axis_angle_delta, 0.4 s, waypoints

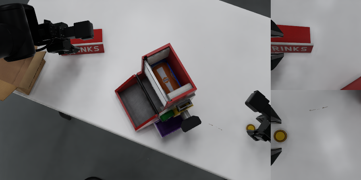R 512 -220 53, 5 21 -98, 97 -24 0, 48. L 503 417 114, 35 -16 -92, -82 -52 -22, 33. Camera 217 66 1075, 23 11 -97, 42 -91 0

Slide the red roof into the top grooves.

right position: 0.0 0.0 0.0; gripper: 4.7
left position: 1.4 0.2 -3.3; rotation: 0.17 0.78 0.60 7.4; gripper: 3.3
